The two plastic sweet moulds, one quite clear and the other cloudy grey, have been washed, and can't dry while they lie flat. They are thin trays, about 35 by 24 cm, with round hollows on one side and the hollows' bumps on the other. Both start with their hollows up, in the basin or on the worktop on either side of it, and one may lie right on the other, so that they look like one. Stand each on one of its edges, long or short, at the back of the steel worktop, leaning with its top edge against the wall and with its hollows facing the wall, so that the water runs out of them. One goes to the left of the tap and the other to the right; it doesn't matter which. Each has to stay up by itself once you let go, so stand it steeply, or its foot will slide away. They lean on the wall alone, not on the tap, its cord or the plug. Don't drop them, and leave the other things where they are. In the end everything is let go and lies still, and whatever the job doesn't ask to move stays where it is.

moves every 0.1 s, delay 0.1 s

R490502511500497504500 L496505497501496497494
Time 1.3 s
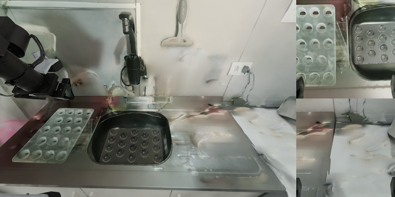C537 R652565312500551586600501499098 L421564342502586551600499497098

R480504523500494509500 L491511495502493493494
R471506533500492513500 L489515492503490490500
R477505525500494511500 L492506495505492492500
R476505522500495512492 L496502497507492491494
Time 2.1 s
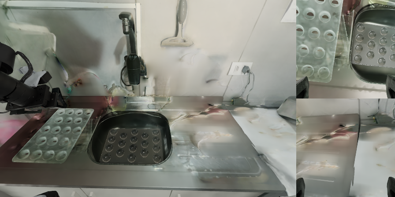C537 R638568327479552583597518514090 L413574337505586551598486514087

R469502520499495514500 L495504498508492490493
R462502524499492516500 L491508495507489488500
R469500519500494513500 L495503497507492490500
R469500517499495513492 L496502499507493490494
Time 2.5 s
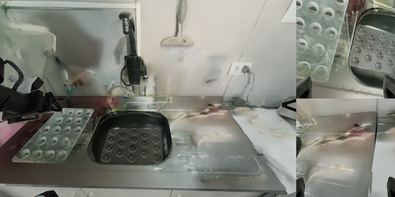C537 R629571334467552579594529520090 L409578335506584554595478524081

R465501517498494515492 L496503498508492490494
R457501520497492516500 L493507495507490489500
R467498515498494513500 L496503497507493491500
R467499512497495513500 L496502498507493491494
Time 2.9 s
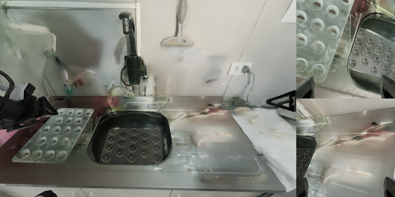C537 R618572339456551574588539525083 L406582332508582557589469532075

R464500511496494514500 L495504498508492490494
R455501513495492516500 L493508495507490488500
R465499510497494513500 L496503498506493491500
R466499507496495513492 L496502499507493491494
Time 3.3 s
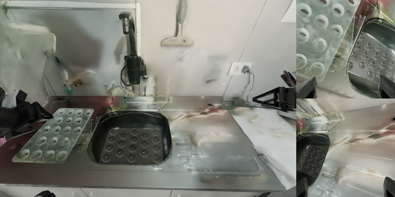C537 R607574343446550567582549529083 L402586330509580560583461540070

R463499506494495513492 L495504499508492490494
R454500507493492515495 L492509495507489488500
R465498505495494512500 L496504498506493491500
R466498502495495512500 L496502499507493492493
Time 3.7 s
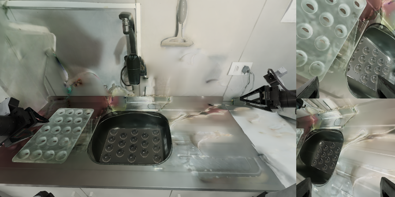C537 R597576345438550560576558531075 L399590328509577563575453546064

R463499501493494512500 L495504498508492491493
R454500500491492514500 L492509495507490489500
R449499498490491514492 L491510495508489488494
R451500495488492514492 L491509496508489488494
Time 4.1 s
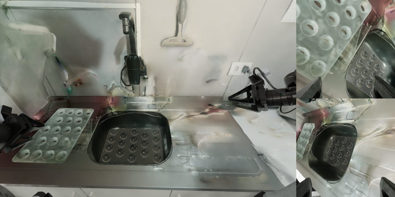C537 R584577346428548550567567532073 L395594325509574566565445553056

R452500494488492513500 L491510496508489487500
R468497496492495510500 L488514496508487486494
R482495497495498508500 L485518495509486483494
R494495499498501506500 L483523493509484482491
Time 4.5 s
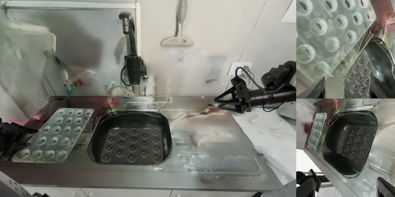C537 R571579345420547538559575530067 L390600321507571570550437559048

R496495499499501505500 L482524493510484482494
R496495499500501505500 L484522495510485483491
R496495499500500504500 L485518497510486485494
R497495499500500503500 L488514498509488488500
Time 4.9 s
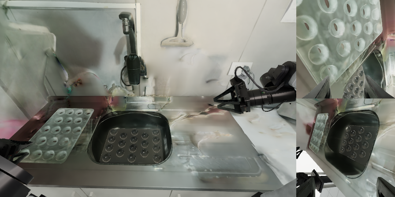C537 R570579345420546538557577528067 L384611317505567574527427563037

R498495499 L490511499508490490493
R499496499 L492508500507492491493
R500497500 L494507501507494492500
R500498499 L497505501506495493500
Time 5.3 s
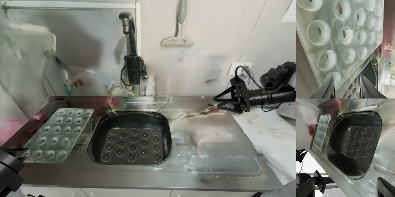C537 R570578345419544538556578528067 L380616315502564577514423563029

L498504500506496493500
L499504500506496493500
L499504500505496493500
L500505500505496493500
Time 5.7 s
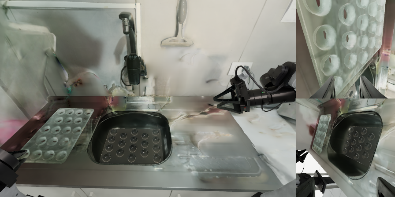C537 R570578345419544538555578528067 L378619314501562578509422562029

L501502501505497494500
L502500502505498495500
L504498502504499496500
L504498503504499496500
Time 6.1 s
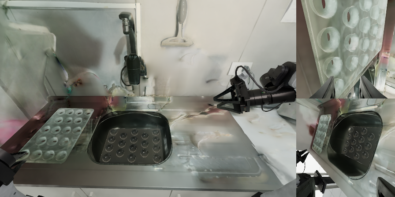C537 R570578345419544538555578528067 L377620313500561579506421561029

L505498502504499495500
L505498502504499495500
L504498502503500496500
L504499501502500497500
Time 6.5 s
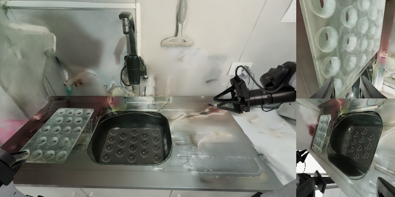C537 R570578345419544538556578528067 L377620314500560580504420560029

L503500500
L502500500
hold
hold
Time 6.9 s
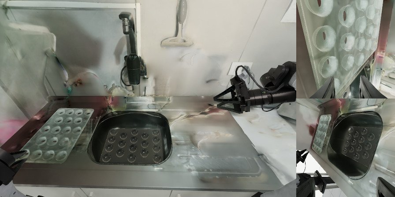C537 R570578345419544538556578528067 L377620314501558581503419558029

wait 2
L503515500502500499500
L505530500505499498500
L505532500505499499500
L497527502504500504500
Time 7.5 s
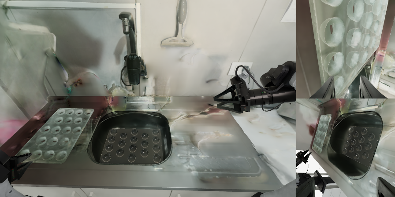C537 R570577345419544538556578529067 L381627313505557582496418557029

L488520505504500509500
L487518506503500509500
L490517506502500507500
L490510507502501507500
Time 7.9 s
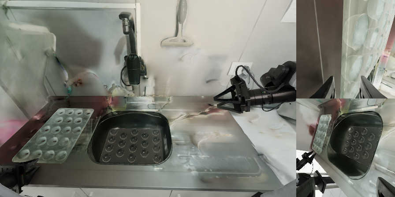C537 R570577345419544538556578529067 L382635314504555583495417556029

L490506508502501507500
L493506510500501506500
L495506511499500505500
L496506513498500504500
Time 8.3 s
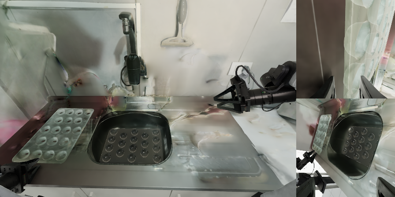C537 R570577345419544538556578529067 L381637316503553585498415553029

L494506513498499504500
L493505509497499504500
L493506507497499504500
L493506507497498504500
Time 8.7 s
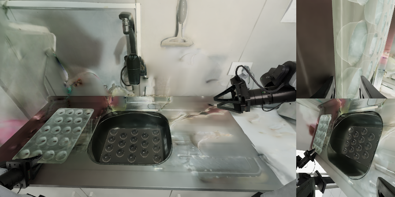C537 R570577345419544538556578529067 L381637320504552585498415552029

L494506505497499504500
L495506505497499503495
L495507505496499503495
L495508505496499504495
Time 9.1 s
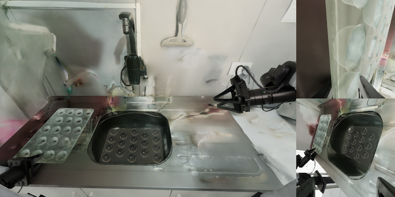C537 R570577345419544538556578529067 L381638321504552586498414552026

L495510503497499504500
L494509501497499504500
L495508500497499504500
L496508499495499503500
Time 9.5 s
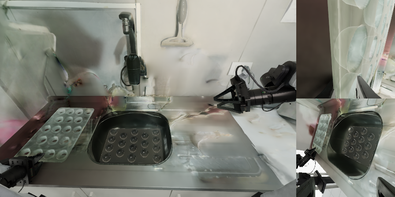C537 R570577345419544538556578529067 L381638323504551586498414551022

L496508498495499503500
L496508498495499503500
L496508498495499503477
L496508498495499503477
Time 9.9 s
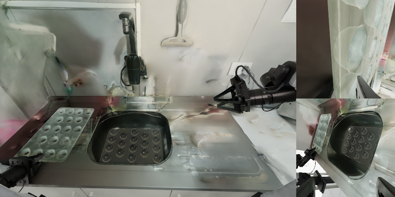C537 R570577345419544538556578529067 L380638323504551586499414551020

L497507499496499503481
L497506499496499502481
L498506498497499501481
L499506497497498501490
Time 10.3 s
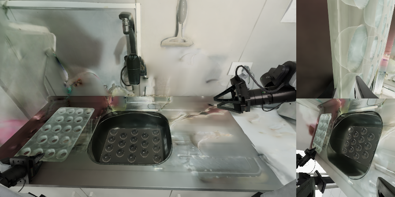C537 R570577345419544538556578529067 L380638323503551586501414551019

L499506497497498500490
L499506497497498500490
L499506497497499500490
L499505497497499500490
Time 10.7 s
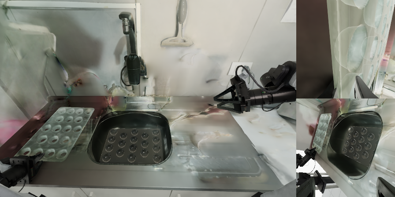C537 R570577345419544538556578529067 L380638324503551586501414551019

L499506497497499500490
L499506496497499500490
L499505496497499500490
L499505497497499500490
L499505497497499500490
L499505497497499500490
L499506496497499500490
L499506496497499500490
L500500496497499500490
L501495495497500500490
L503486494
L504477494498502500490
L511470491500506499490
L517466490503510499490
L524465488506513498490
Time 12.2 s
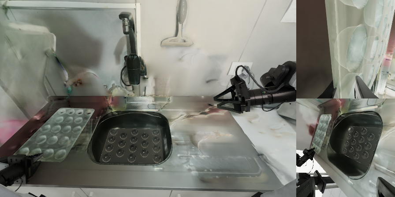C537 R570577345419544538556578529067 L380635321503556583503417556018

L529461489508515498490
L532457492511517498490
L534453494514517498490
L535449496516518499490
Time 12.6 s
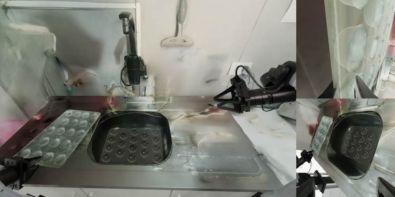C537 R570577345419544538556578529067 L387631316514559579508419559018

L535446498518518499490
L538443500520519498490
L541442501521520497490
L545444504521520495490
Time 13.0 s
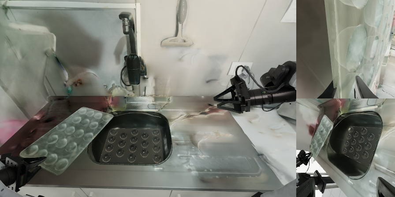C537 R570577345419544538556578529067 L397624313531557576520418553018

L546446506521520494490
L534454508518513494490
L534457511517513493490
L535459513517514493490
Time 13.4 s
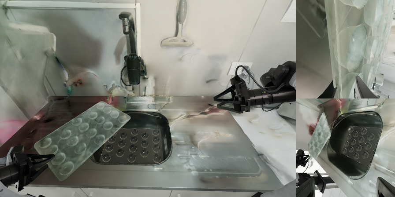C537 R570577345419544538556578529067 L410617313550549571530413539018

L541461518517517492490
L543463522517517491490
L542467527516515489490
L540470531515512488490
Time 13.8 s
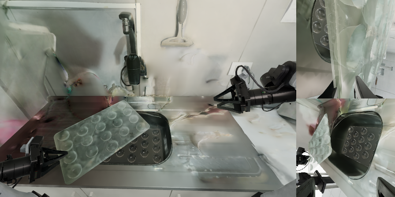C537 R570577345419544538556578529067 L425614315570545556539411523018

L527472528513504488490
L523477532512502488490
L523480536511502487490
L522481536511502487490
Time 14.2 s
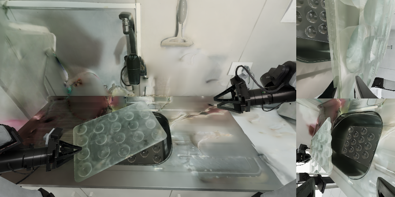C537 R570577345419544538556578529067 L437614320581540542541409509018

L523482539511503487490
L522482544512503487490
L521481544512503487490
L522481546512504487490
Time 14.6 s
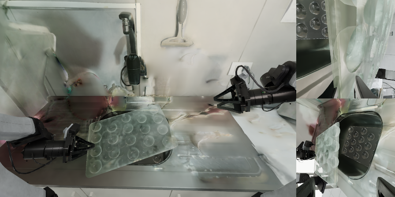C537 R570577345419544538556578529067 L447618326588538529540408501018

L523481548512504486490
L522480546512504485490
R485502496496497502500 L523480545511505485490
R472503491492494504500 L522480544511505484490
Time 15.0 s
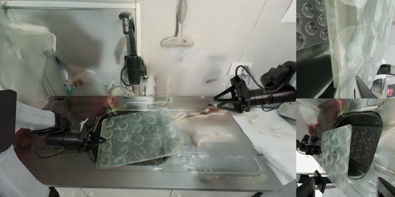C537 R570577345419544538556578529067 L455622335591538519540409492018

R463505488489492505500 L522479542511506484490
R471505489490494505500 L517475533509503484490
R476506489489496505492 L515473528508502484490
R479507489489497505492 L514472525508501483490
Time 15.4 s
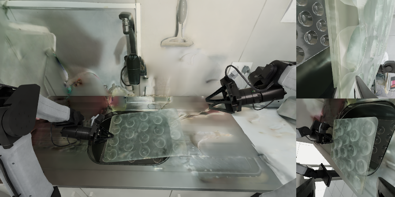C537 R561578343415544529552580529065 L461626344592537511538409485018

R478507488489497505500 L515473525507502483490
R480507489489497505500 L514473523507502483490
R484505491491498505500 L512471521507501484490
R486504492492498504500 L511469517506500484490
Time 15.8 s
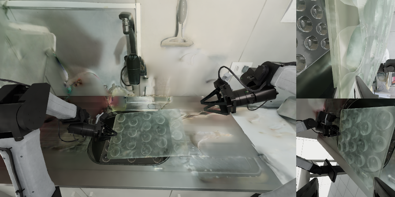C537 R555579341413544522549583526060 L464628349593536507537409482018

R487504493492499504500 L510469515505500484490
R487504493493499505500 L510470515505500483490
R487505493493499505500 L510470515504500483490
R488504494494498505500 L510469512503500483490
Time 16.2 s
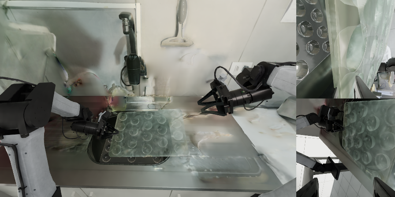C537 R552579339412545518548585523060 L465629352593536506536409478018

R491502496496499504500 L509467510503499484490
R493501497497500504500 L508467508502498484490
R495501498497500504500 L507466507502497484490
R495501498497500504500 L507466507502497484490
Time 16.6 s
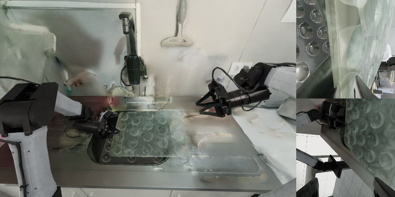C537 R551580338412545517547585521060 L466630352593536504536409477018

R495501498498500504500 L507466507502497484490
R495501498498500504500 L507466507502497484490
R496501498498500503500 L507468507502497484490
R497500500 L506470507502498486490
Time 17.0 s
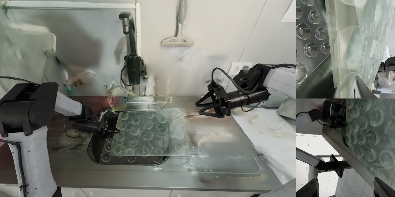C537 R550580338411543516546587519060 L467628353594533504533408477018

L505474506502498488490
L504479504502498490490
L503485502502499492490
L502489501502499494490
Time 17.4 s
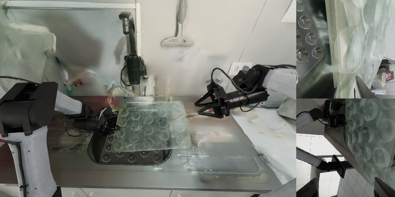C537 R549580338411542516544588519060 L468624354596526506527406478018

L501492501502499496490
L500495501
L500498500
hold
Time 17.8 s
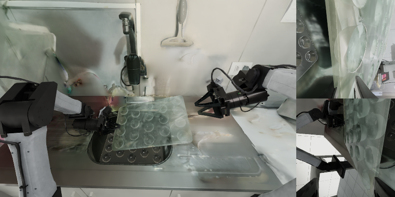C537 R549580338411542516544588519060 L468621354597521507522405477018

L499503500
L499504499
L499504500
L499504500
L499503500
L499503500
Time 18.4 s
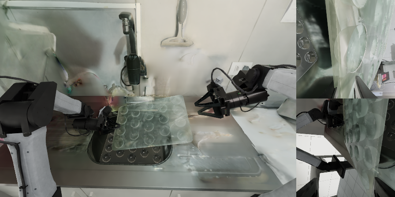C537 R549580338411542516544588519060 L468620354598521507522405476018

L499503499
L499503500
R501514506501498504500 L500502500
R501527512501497509500
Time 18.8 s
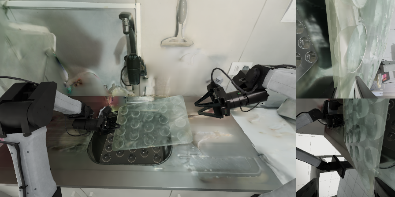C537 R549580338410542516544588519060 L468621354598521507522405476018

R501529514501497510500
R502535520502496511500
R504535523504496512500
R499530521504498510500
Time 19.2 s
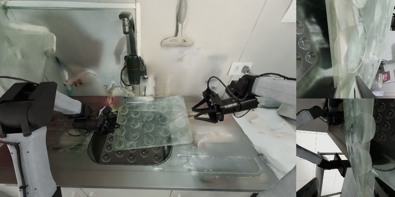C537 R548589340407535511536591519060 L468621354598521507522406476018

R493525516503499507500
R482516511504500504500
R475511511503501503500
R479507508502501503500
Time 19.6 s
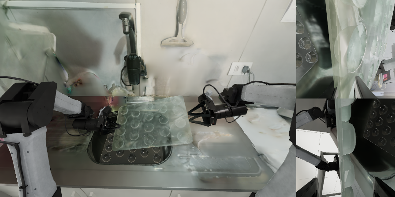C537 R545598343405529509531593521060 L468621354597521507522406476018

R483500511503502502500
R486497513503503502500
R486499511502502502500
R486500508
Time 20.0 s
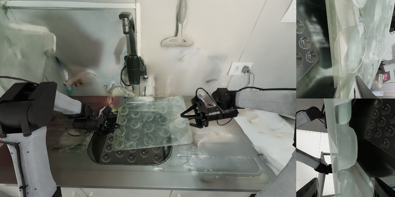C537 R538600344405529509530593520060 L468621354597522507523406476018

R492499509
R494499508
R494499507
R492500506
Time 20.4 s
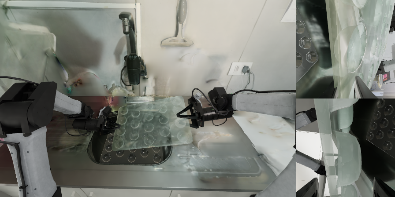C537 R535601345404528510529594520060 L468621354597522507523406476018

R492500506
R494500506503501500500
R497499506503502499484
R499499506503502499484
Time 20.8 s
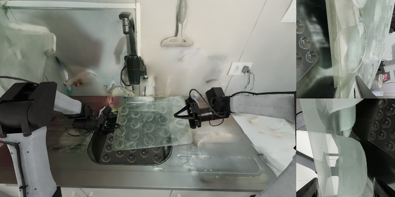C537 R532601345404527509528594520060 L468621354597522507523406476018

R500499506503502499460
R500500506503501499460
R500500505502501498471
R500499504502501499484
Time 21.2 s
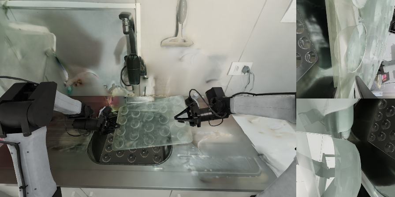C537 R532601345404527510528594520017 L468621354597521507522405477018

R500499504502501499484
R500498504502500500484
R500498503
R500498503
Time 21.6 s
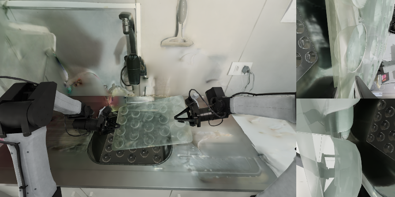C537 R532602345404527511529593521017 L468621355597521507522405477018

R500498503
R500498503
R500498503
R500498503
R500498503
R500498503
R500498503
R500498503
R500498503
R500498502
R500498502
R500499502
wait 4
L500502499500501501518
L500501499500501501518
